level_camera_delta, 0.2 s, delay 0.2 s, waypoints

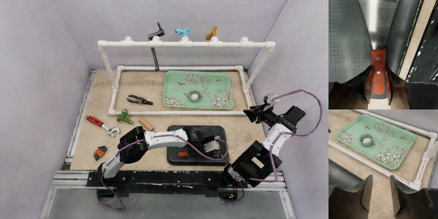R 411 784 463, -48 25 84, 87 0 49, 34. L 137 953 295, 31 95 3, 12 -1 -99, 23. Camera 998, -2 86 51, 100 2 0

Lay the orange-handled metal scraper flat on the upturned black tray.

R500500500500500500499 L501499502501500500490
